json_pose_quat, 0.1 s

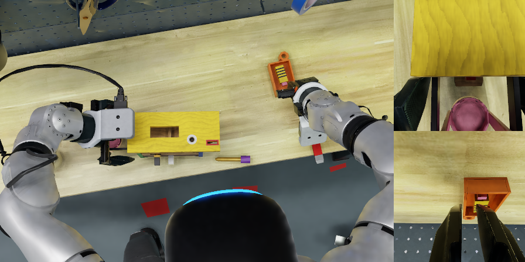R 338 -183 35, 50 5 -86, -10 99 0, 15. L 267 137 66, -6 -60 -80, -100 9 2, 79. Camera 103 32 1029, 17 -2 -99, -11 -99 0
{"right": {"position": [0.338, -0.183, 0.035], "rotation": [0.261, -0.048, 0.964, 0.015], "gripper": 0.015}, "left": {"position": [0.267, 0.137, 0.066], "rotation": [0.240, 0.642, -0.697, 0.210], "gripper": 0.079}}

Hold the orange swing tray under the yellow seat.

{"right": {"position": [0.341, -0.186, 0.028], "rotation": [0.260, -0.052, 0.964, 0.012], "gripper": 0.014}, "left": {"rotation": [0.240, 0.642, -0.697, 0.211]}}
